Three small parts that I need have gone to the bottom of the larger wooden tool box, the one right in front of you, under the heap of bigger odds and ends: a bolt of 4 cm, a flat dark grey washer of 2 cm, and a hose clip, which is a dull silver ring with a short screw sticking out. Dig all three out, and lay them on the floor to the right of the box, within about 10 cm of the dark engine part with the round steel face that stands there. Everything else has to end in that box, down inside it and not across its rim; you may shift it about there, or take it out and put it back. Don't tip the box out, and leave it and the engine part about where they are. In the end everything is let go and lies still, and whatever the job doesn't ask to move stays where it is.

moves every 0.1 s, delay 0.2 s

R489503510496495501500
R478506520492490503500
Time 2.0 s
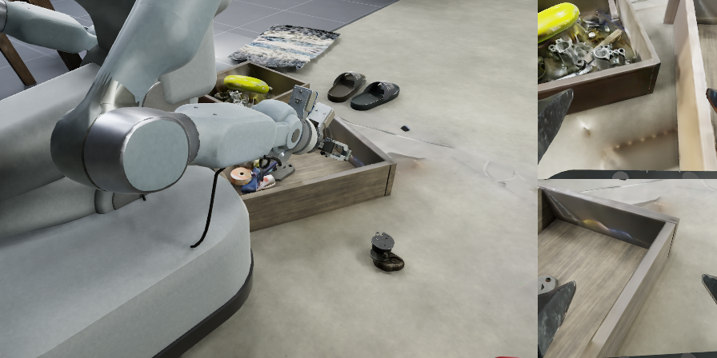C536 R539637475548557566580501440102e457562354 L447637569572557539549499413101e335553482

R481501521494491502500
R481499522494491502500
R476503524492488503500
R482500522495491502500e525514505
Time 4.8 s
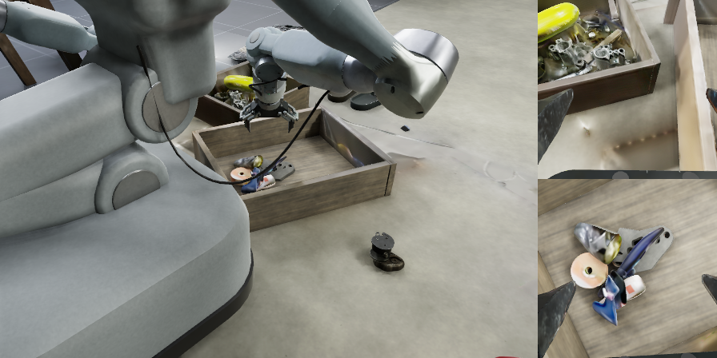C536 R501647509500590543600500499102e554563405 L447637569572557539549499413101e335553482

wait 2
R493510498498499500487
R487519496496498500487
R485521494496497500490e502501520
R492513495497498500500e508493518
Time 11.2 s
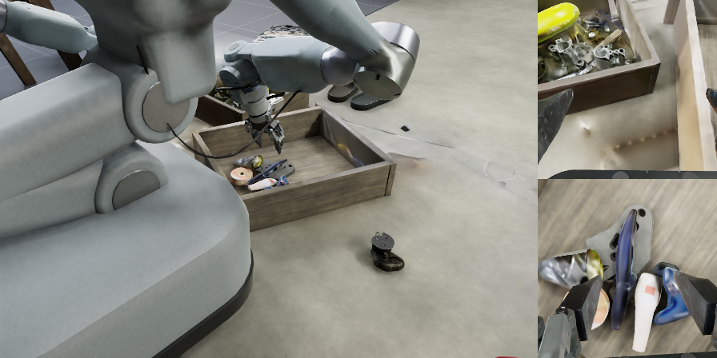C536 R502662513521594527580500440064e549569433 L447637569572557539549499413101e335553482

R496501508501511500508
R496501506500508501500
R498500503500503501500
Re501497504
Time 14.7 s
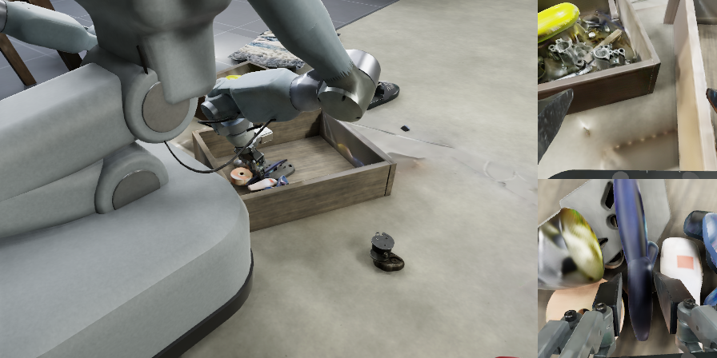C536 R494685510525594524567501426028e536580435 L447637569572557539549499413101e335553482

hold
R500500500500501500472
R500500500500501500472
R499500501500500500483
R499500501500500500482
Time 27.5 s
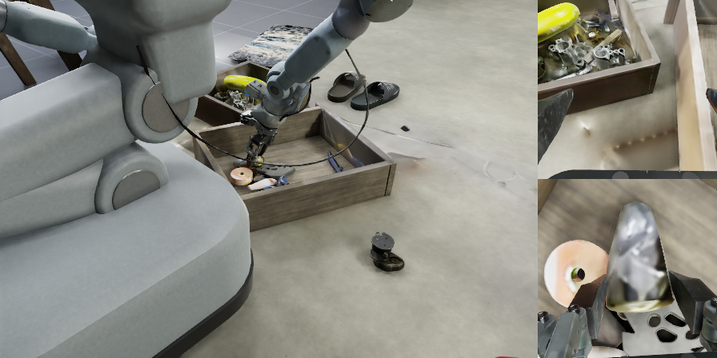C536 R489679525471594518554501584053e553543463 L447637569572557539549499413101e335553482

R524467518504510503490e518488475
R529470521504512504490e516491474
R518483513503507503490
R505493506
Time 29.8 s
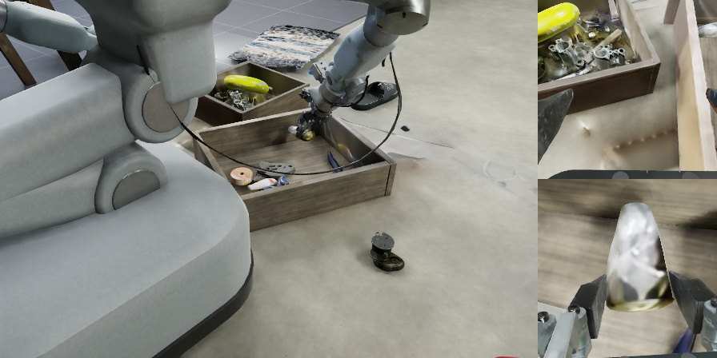C536 R528674551471585544584500555053e558547451 L447637569572557539549499413101e335553482

R502514500
R500516498
R501514497
R501511497
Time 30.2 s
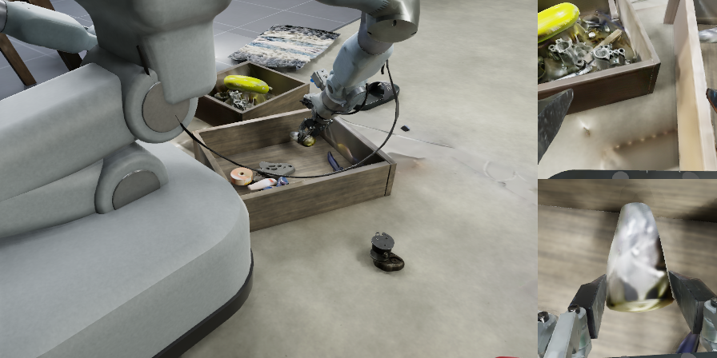C536 R529678552472585544584500554053e555551453 L447637569572557539549499413101e335553482

R501510498e495510497
R501510498e495511497
R500509499
R500508500
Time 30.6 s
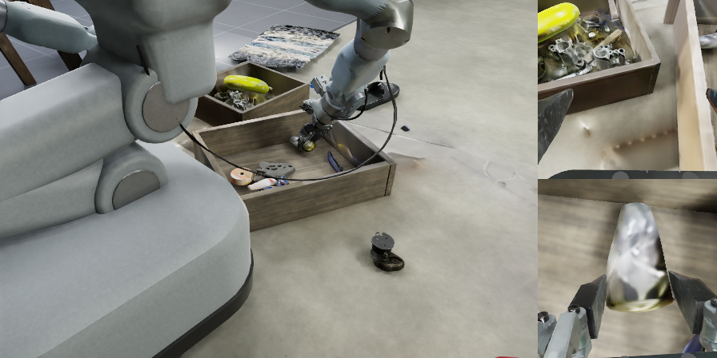C536 R529682552472586544584500554053e553554454 L447637569572557539549499413101e335553482

R500505500
R501502499
hold
hold
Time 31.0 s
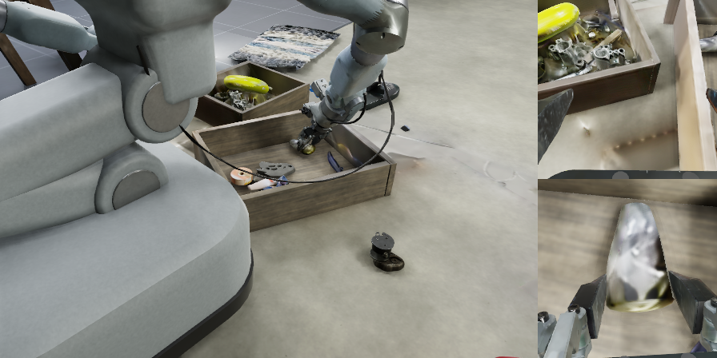C536 R529684552472585544584500554053e551556454 L447637569572557539549499413101e335553482

R501501499500500500516
R501501499500500500516
R501501499500501500513
hold
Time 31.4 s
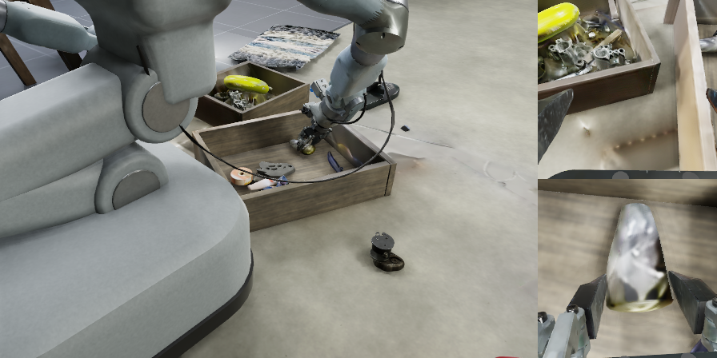C536 R529684552472585544584500554064e551556454 L447637569572557539549499413101e335553482

hold
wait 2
R498477498
R496454496
R493455497501492500500
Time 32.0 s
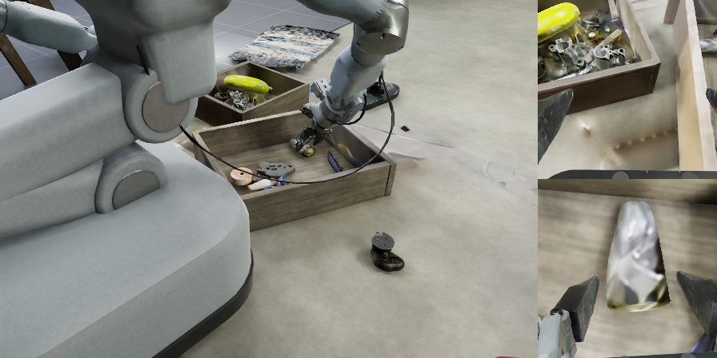C536 R529683550472586543585501553067e553554452 L447637569572557539549499413101e335553482

R486470495501485499500
R488486488499482497500
R491490486499481497500e503489504
R490493487499481497506e502491505
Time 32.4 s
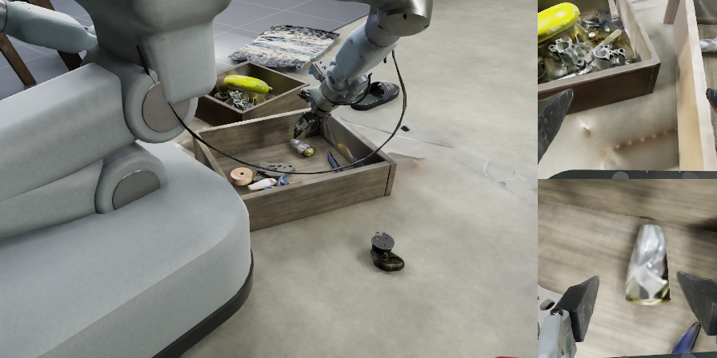C536 R525669547467586538575499567067e559545450 L447637569572557539549499413101e335553482

R488494487499482497506
R488494486499481497507
R487495484499481497500
R488496484499481496500
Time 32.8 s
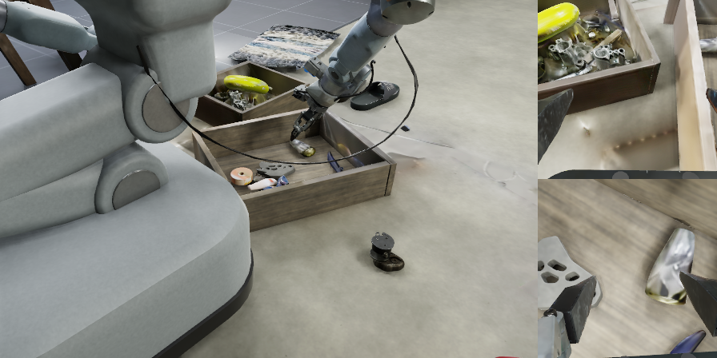C536 R521667542462588528556498583073e560542452 L447637569572557539549499413101e335553482

R487495484499481497500
R487495484499481497500e498495507
R489496484498481496500e498496506
R485494486499481498506
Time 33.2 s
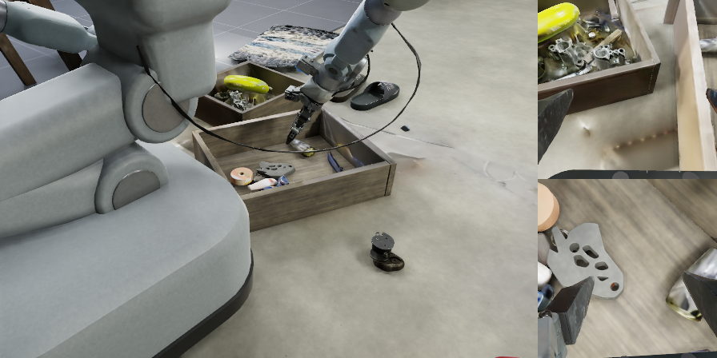C536 R516666535460590516531497595076e560537457 L447637569572557539549499413101e335553482

R485493487499481498506
R489496485499483497506
R490497488499485497500
R492497489499488498500
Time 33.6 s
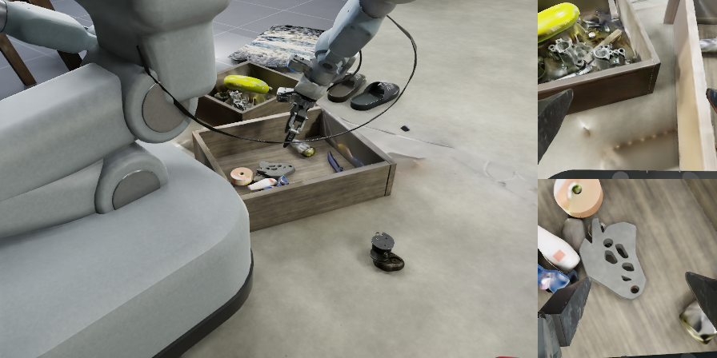C536 R510664528462592503502498600082e559535460 L447637569572557539549499413101e335553482

R496498494500493499500e500504498
R498499494499494499500e501507495
R495498495499494500500
R493498496500493500500
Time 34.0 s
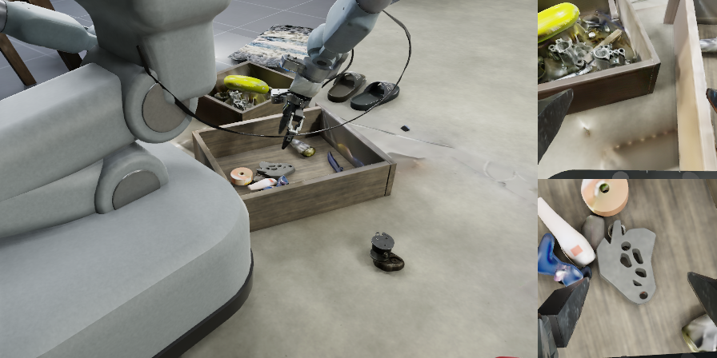C536 R508663525464593497490499599083e558534462 L447637569572557539549499413101e335553482

R495498495500493499500
R496498494500493498500
R497498495500494499500
R498499497499497500500e500505497
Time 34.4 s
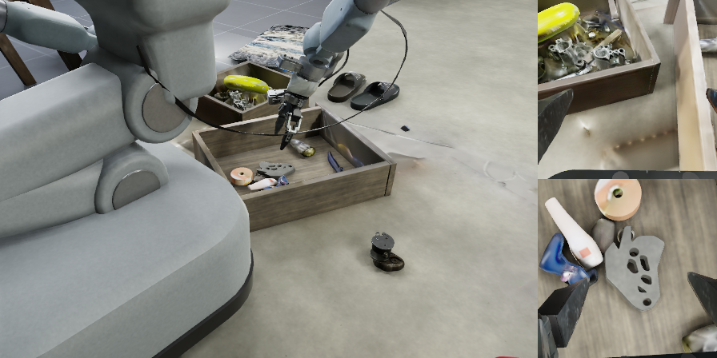C536 R506662523465594494481500598083e558534462 L447637569572557539549499413101e335553482

Re500506496
hold
hold
hold
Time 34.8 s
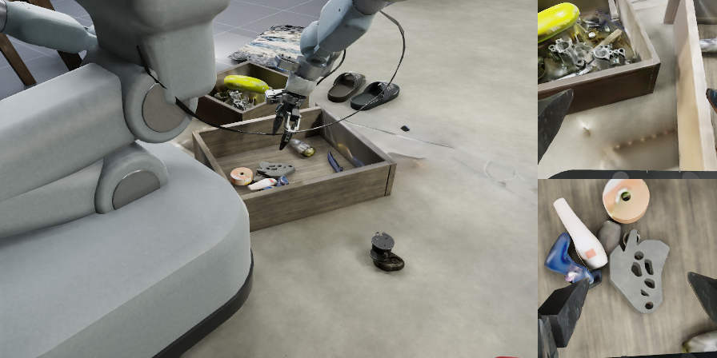C536 R505662522466594492477500597083e557536462 L447637569572557539549499413101e335553482

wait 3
R500515500500501499500
R500530501500502500500
R497533499500502500500
R499534499500502500500e488530497
R498535500500503500500e486534496
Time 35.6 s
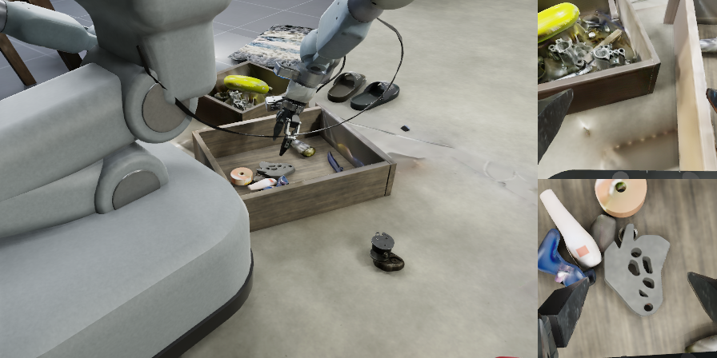C536 R506671522466594493479500598083e554541463 L447637569572557539549499413101e335553482

R495530500499503501500
R495525501
R498524503
R499519500e490519497
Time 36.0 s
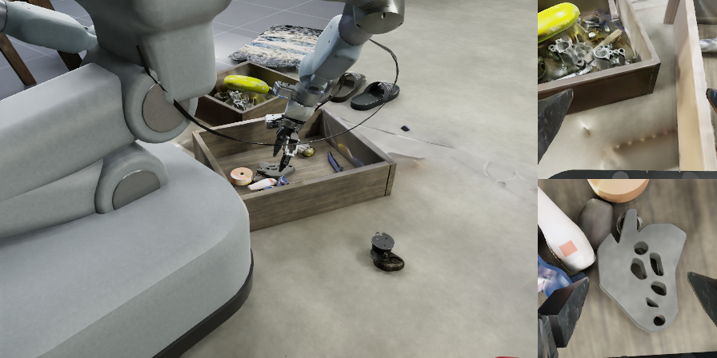C536 R505683522466594493482500598083e550551462 L447637569572557539549499413101e335553482

R499512499e493515494
R497504501501501501466
R498501501501500501466
R498500501500500501475
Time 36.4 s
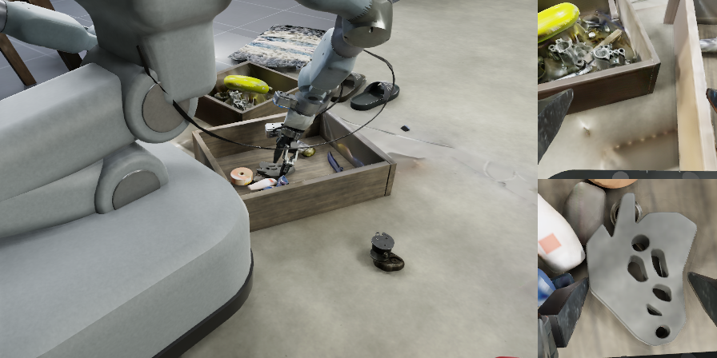C536 R506688522466594493482500598075e546556462 L447637569572557539549499413101e335553482

R497500501500500501475
R498500501500500500475
R498484501
R499469500
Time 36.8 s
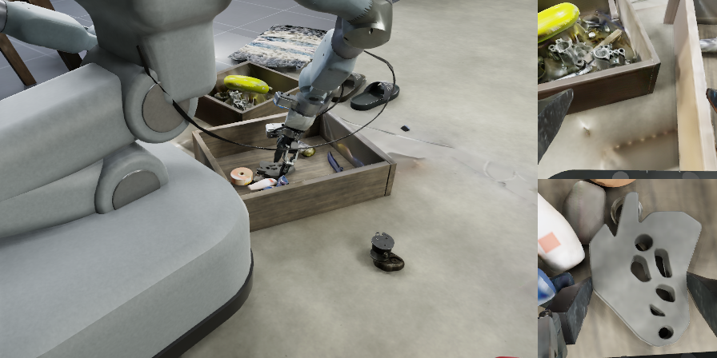C536 R506688522466594493482500598075e547556462 L447637569572557539549499413101e335553482

R509461499501504501490
R518462496501508501490
R527467489500511500490e526485464
R530469489500512500490e523487461
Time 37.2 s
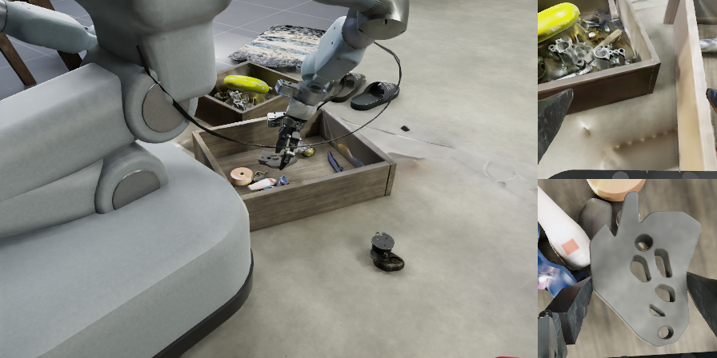C536 R510676520466594496489501599075e554550455 L447637569572557539549499413101e335553482

R516481494501508501490
R503492500
R496497502
R499498501
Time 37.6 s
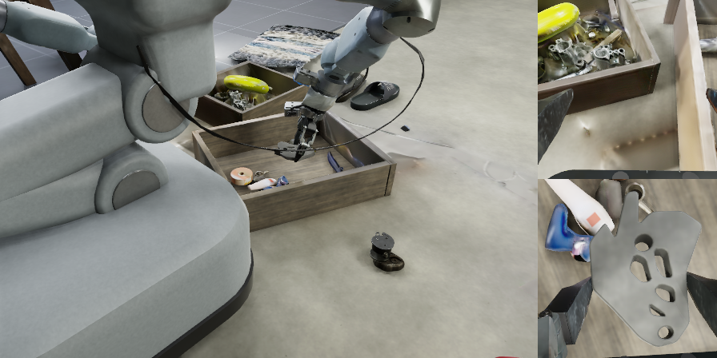C536 R518669517465594500500500600075e561546445 L447637569572557539549499413101e335553482

R499499501
R499499501
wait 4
R507501497500506500490
R515503494500513500490
R519505491499517500490
R517505491499517500490
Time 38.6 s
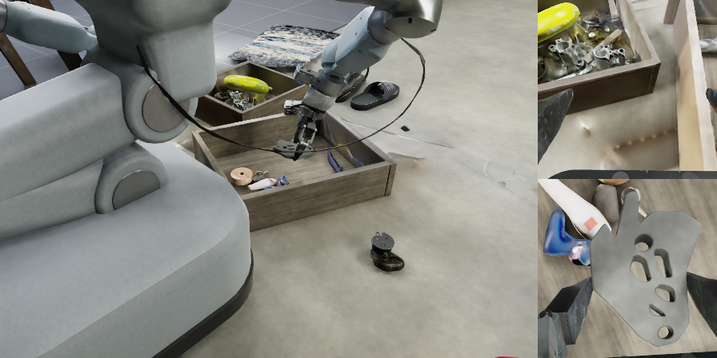C536 R520669517465594503509500600075e562546442 L447637569572557539549499413101e335553482

R515505493500516500490
R515506492500516500490
R513508493500516500490
R512509493500516500490
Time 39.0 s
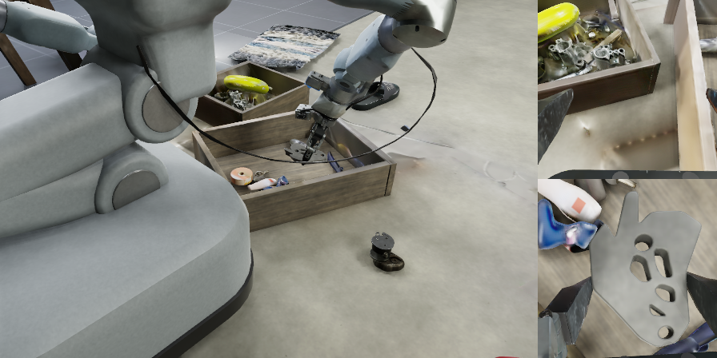C536 R528671514467594511533500594075e563547433 L447637569572557539549499413101e335553482

R510517493500511500490
R509522494500506500490e493516493
R507520495500504500490e493514496
R503517498
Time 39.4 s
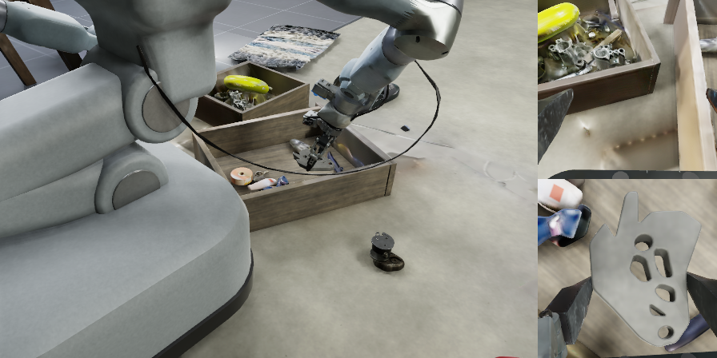C536 R532677512470594517548500588075e563550428 L447637569572557539549499413101e335553482

R501515500
R500514500
R501512498
R500510498
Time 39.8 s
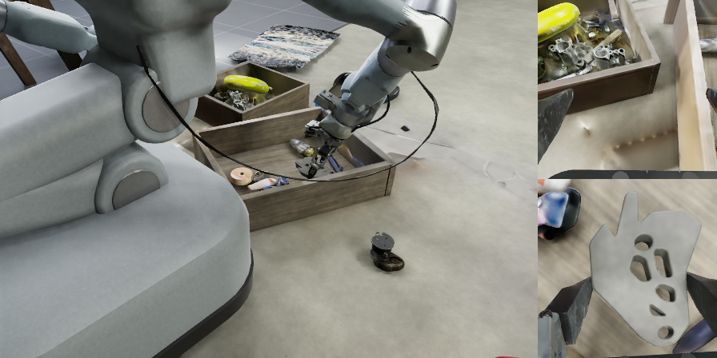C536 R533682512470594518550500587075e561554428 L447637569572557539549499413101e335553482

R500509498
R500509498
R500510498
R500509498
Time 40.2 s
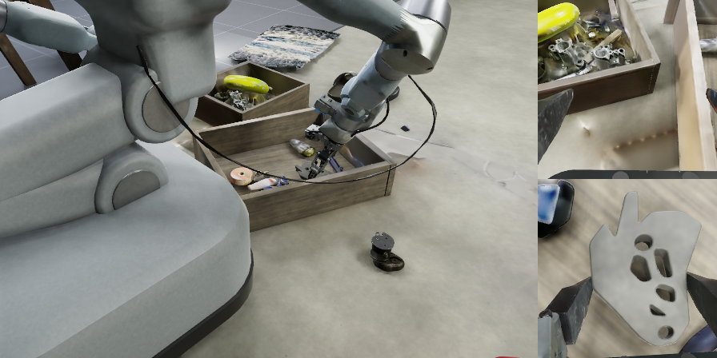C536 R533685512470594518550500587075e559556429 L447637569572557539549499413101e335553482

R500505497
R500503497
R500502498
R500502498
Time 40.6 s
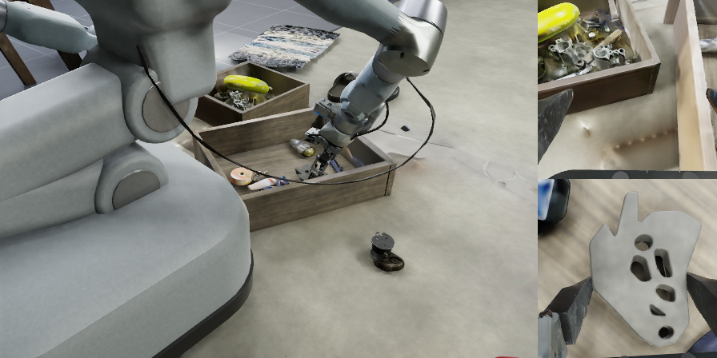C536 R533687512470594518550500587075e559557430 L447637569572557539549499413101e335553482

R500502498
R500502498
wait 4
R500500500500500500516
R500500500500500500516
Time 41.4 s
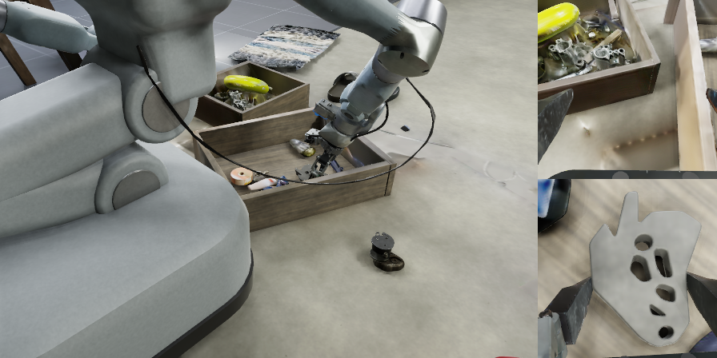C536 R533687511470594517550500587075e559557430 L447637569572557539549499413101e335553482

R500500500500500500514
hold
hold
hold
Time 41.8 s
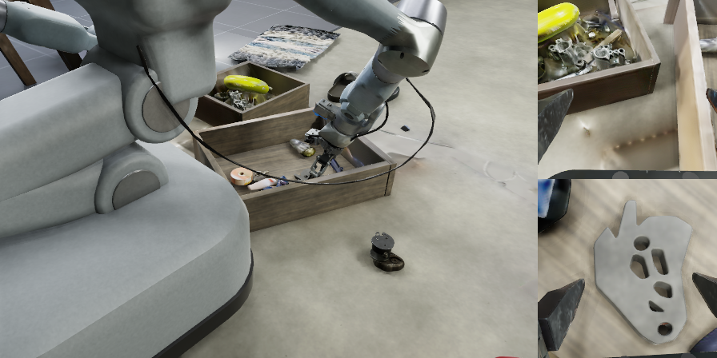C536 R533687511470594518550500587091e559556429 L447637569572557539549499413101e335553482

hold
R499477500
R498454500
R484449505
R467456507
R457473504501499501495
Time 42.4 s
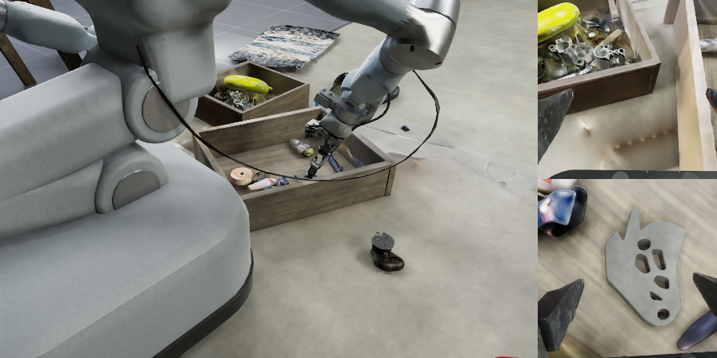C536 R532675511471594517551500586091e562552426 L447637569572557539549499413101e335553482

R461486504501499501495
R461492503
R474495502e496508501
R475495502e495509501
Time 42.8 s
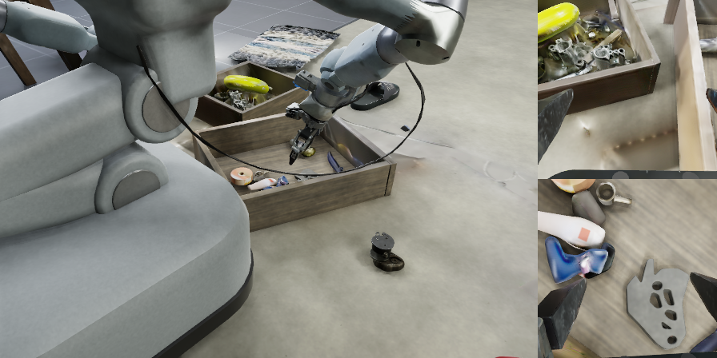C536 R516668512470594517550500587086e563550425 L447637569572557539549499413101e335553482

R470495502
R460494503
R474495501
R476495501500501501495
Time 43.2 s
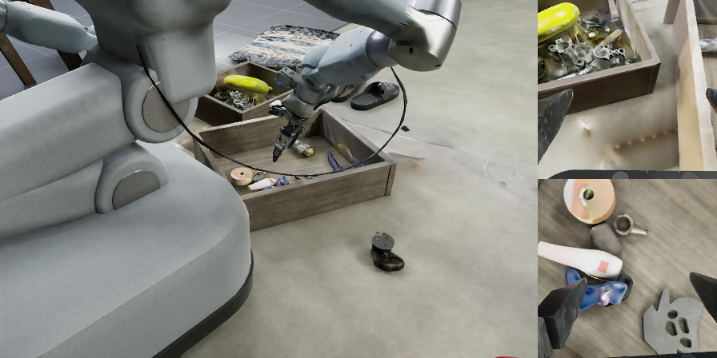C536 R505666513470594517550500587086e561554426 L447637569572557539549499413101e335553482

R471495502500501500495
R462494502
R474495501
R480496501e498500510
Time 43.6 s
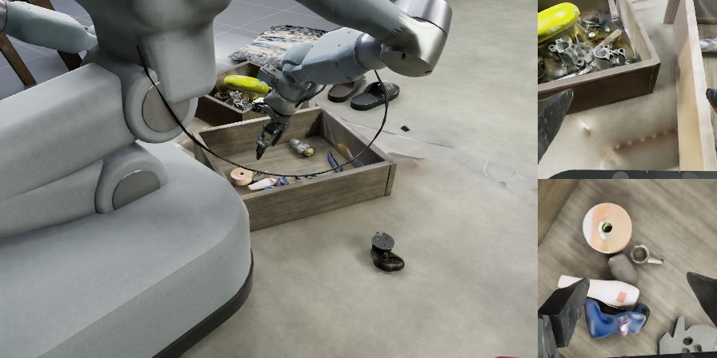C536 R496665513470594518550500586082e559556428 L447637569572557539549499413101e335553482

R482497502e499499512
R483497501
R487498500
R489498500
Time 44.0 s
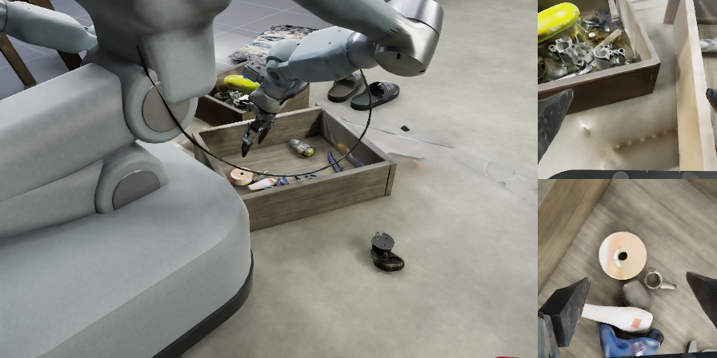C536 R486663514470594518550500587082e558557433 L447637569572557539549499413101e335553482

R491498499e505485519
R494498500e505485518
R495499500
R494499500
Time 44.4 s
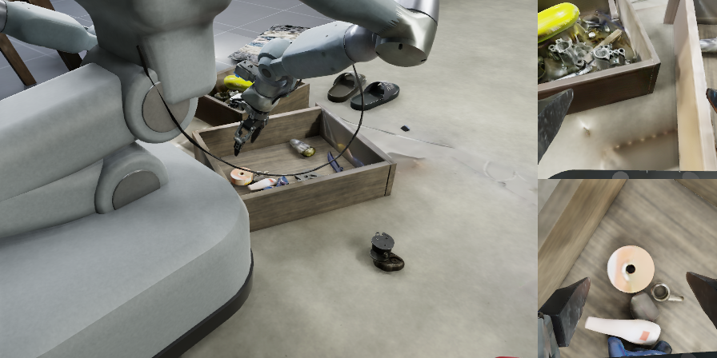C536 R482663515469594518550500586082e558555438 L447637569572557539549499413101e335553482

R493499499e501491513
R496499499e503488514
hold
hold
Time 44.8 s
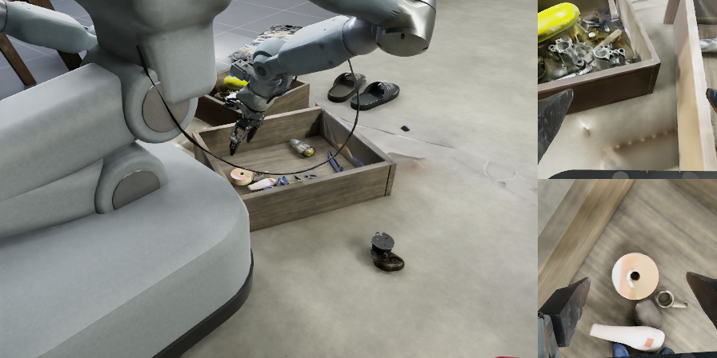C536 R479662515469594518550500586082e559552442 L447637569572557539549499413101e335553482

hold
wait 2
R500515500
R500530500
R502534497
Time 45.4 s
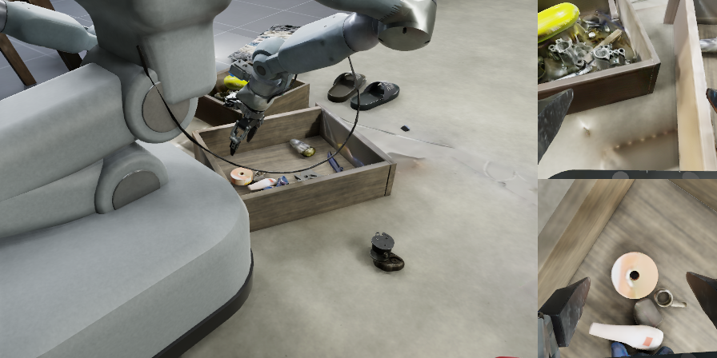C536 R479663515470594518550500587082e559551444 L447637569572557539549499413101e335553482

R502535498e491509511
R502537500e489510513
R503526498
R504522497
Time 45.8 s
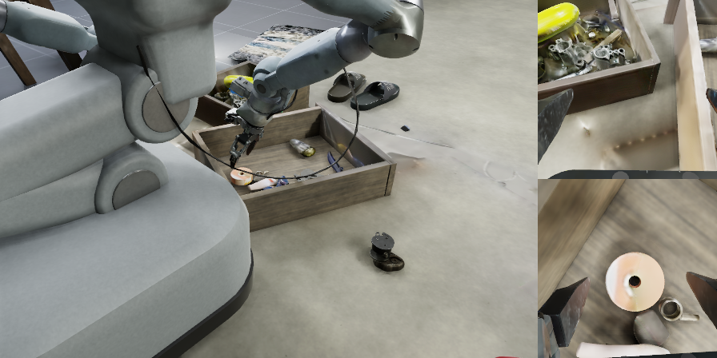C536 R479677515469593518550500587082e555556447 L447637569572557539549499413101e335553482

R501524500
R501521498
R501514498
R501506499500501500460e498499506
